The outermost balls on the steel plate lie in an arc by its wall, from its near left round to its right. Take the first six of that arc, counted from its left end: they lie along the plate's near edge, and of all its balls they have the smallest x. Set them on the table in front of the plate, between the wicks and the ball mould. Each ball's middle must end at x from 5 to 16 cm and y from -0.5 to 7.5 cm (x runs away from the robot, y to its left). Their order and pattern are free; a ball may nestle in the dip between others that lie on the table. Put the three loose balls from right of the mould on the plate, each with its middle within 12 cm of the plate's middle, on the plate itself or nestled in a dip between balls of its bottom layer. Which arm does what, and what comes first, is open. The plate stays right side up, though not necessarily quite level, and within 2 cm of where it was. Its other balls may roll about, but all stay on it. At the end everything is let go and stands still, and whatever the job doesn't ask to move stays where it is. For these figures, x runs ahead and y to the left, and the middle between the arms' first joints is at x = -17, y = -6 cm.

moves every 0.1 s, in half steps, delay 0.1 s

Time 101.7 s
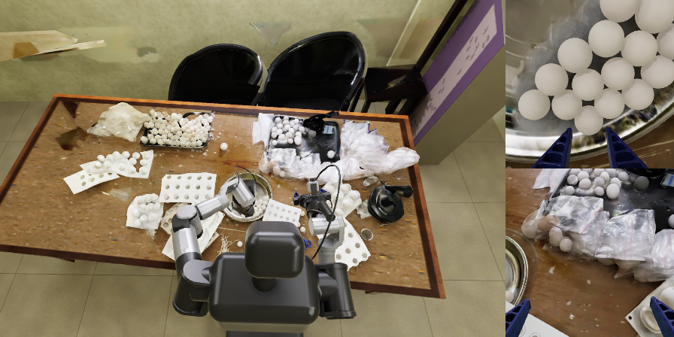C562 R557801384488556582599499515104e566798278 L479851369501600500587500451030e432764332

L498512499
L497512498
L497512498
L497512498
L498512499
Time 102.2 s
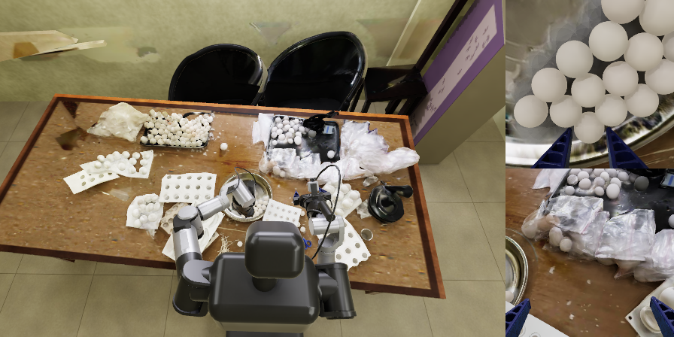C562 R557801384488556582599499515104e566798278 L479853369501600500587500451030e432764332

L498508499500500500494
L499504497500500500494
L497502498499500502488
L497502498499500502488
L496502500500500500488
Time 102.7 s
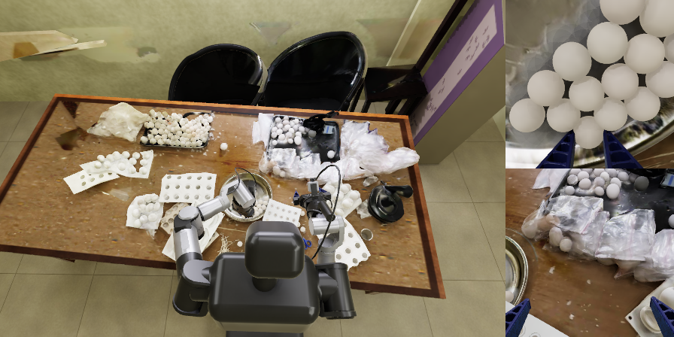C562 R557801384488556582599499515104e566798278 L479854369501600500587499451024e433765331

L496502500502500501494
L497502498500500500494
L498502499499500502494
L498500499499498502504
hold
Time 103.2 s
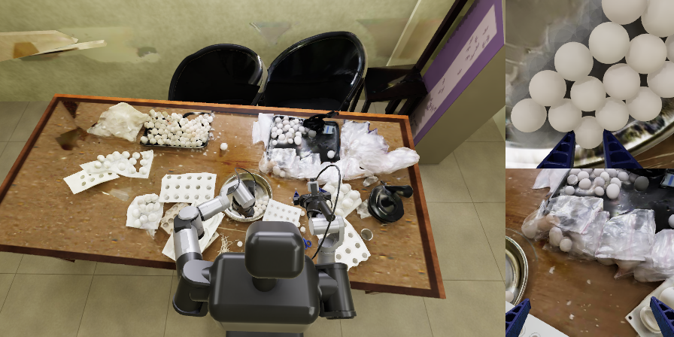C562 R557801384488556582599499515104e566798278 L479854369500600500588500452024e433765332

hold
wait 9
L501490503
L501478503
L505468507
L509472509
